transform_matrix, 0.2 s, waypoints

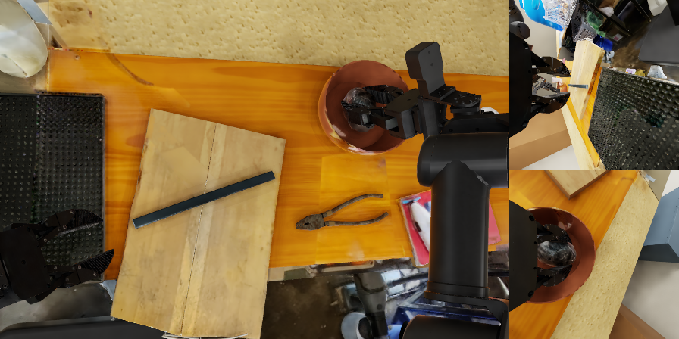R 608 -484 32, 44 26 -86, 50 -87 -1, 49. L 364 -2 127, 24 -72 -65, 95 31 0, 39. Camera 330 4 858, 17 -31 -94, -7 -95 30
right matrix: 0.749 0.498 0.436 0.608 0.427 -0.867 0.256 -0.484 0.506 -0.006 -0.862 0.032; gripper: 0.049
left matrix: -0.200 0.950 0.238 0.364 0.619 0.311 -0.721 -0.002 -0.759 0.003 -0.651 0.127; gripper: 0.039

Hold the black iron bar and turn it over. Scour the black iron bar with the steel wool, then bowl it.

right matrix: 0.750 0.497 0.435 0.608 0.428 -0.867 0.253 -0.484 0.504 -0.004 -0.864 0.030; gripper: 0.016
left gripper: 0.040
